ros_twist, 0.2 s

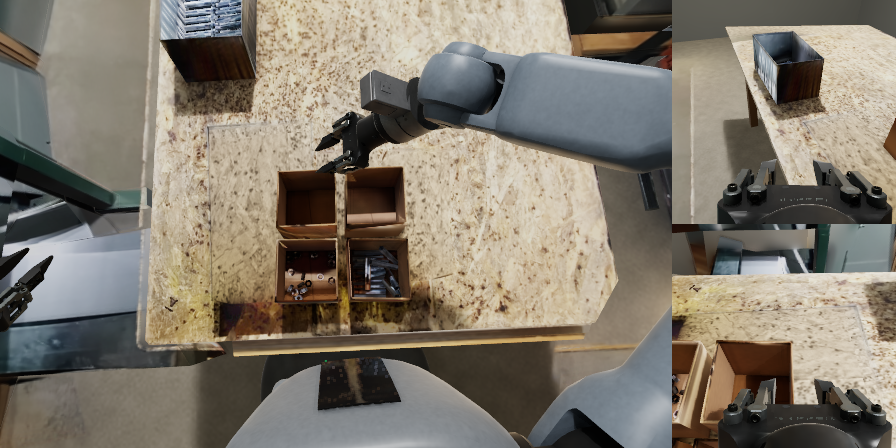R 448 13 172, 4 62 -79, 100 -6 -1, 40. L 300 449 259, 76 -32 -57, -38 -92 2, 39. Camera 171 10 861, 22 -2 -98, -10 -100 0

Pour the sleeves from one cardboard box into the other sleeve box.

right_twist: {linear: {x: -0.002, y: -0.060, z: 0.112}, angular: {x: 0.00, y: 0.00, z: 0.00}}
right_gripper: {position: 0.040}
left_twist: {linear: {x: 0.000, y: 0.000, z: 0.000}, angular: {x: 0.00, y: 0.00, z: 0.00}}
left_gripper: {position: 0.040}
